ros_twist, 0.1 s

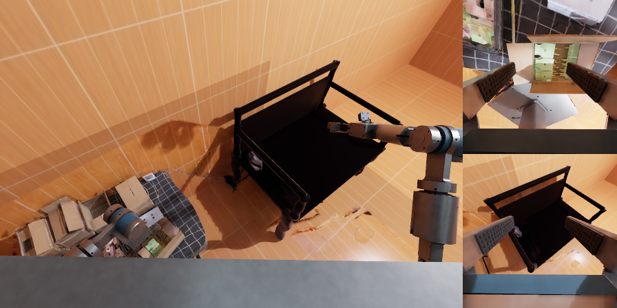R 639 -398 468, 76 1 -65, 0 -100 -1, 93. L 297 336 89, 0 -1 -100, 81 -59 1, 91. Base. Camera 53 1 1049, 61 1 -79, 1 -100 0

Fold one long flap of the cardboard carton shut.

right_twist: {linear: {x: 0.000, y: 0.000, z: 0.000}, angular: {x: 0.00, y: 0.00, z: 0.00}}
right_gripper: {position: 0.093}
left_twist: {linear: {x: -0.044, y: 0.032, z: -0.011}, angular: {x: 0.00, y: 0.00, z: 0.00}}
left_gripper: {position: 0.093}
cmd_vel: {linear: {x: 0.000, y: 0.000}, angular: {z: 0.00}}
